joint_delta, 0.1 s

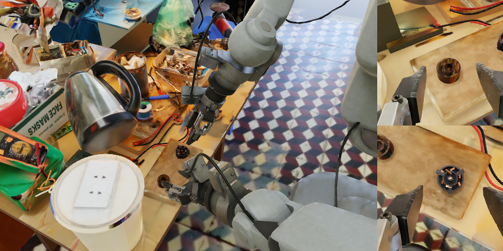R joints 2 80 -64 102 124 -19 76, 389 161 108, 36 19 -91, 47 -88 0, 58. L joints 113 -24 -29 -115 -48 -6 -5, 367 294 87, 78 -31 -54, -37 -93 -1, 46. Camera 115 689 739, 33 -62 -71, -89 -46 0

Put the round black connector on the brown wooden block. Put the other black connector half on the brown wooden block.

done
